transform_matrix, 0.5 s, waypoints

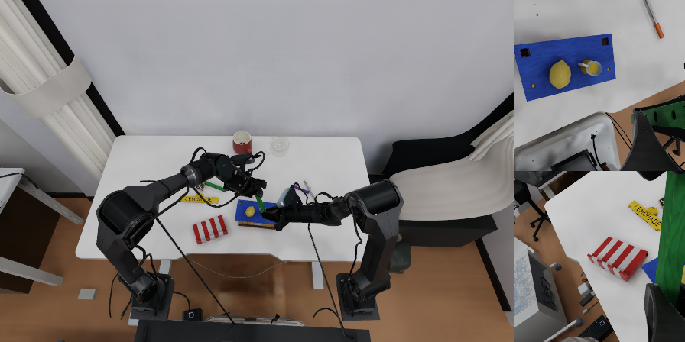R 239 -40 207, 19 86 -46, 84 -39 -38, 12. L 278 -4 281, 6 -49 -87, -18 -86 47, 29. Camera -135 -16 1090, 52 1 -85, 1 -100 -1
right matrix: 0.509 0.839 0.192 0.239 0.317 -0.390 0.864 -0.040 0.800 -0.379 -0.465 0.207; gripper: 0.012
left matrix: 0.981 -0.184 0.060 0.278 -0.132 -0.863 -0.487 -0.004 0.141 0.470 -0.871 0.281; gripper: 0.029

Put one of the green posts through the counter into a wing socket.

right matrix: 0.508 0.839 0.192 0.239 0.317 -0.390 0.865 -0.039 0.801 -0.379 -0.464 0.208; gripper: 0.000
left matrix: 0.980 -0.189 0.058 0.279 -0.139 -0.867 -0.479 -0.005 0.141 0.462 -0.876 0.268; gripper: 0.026
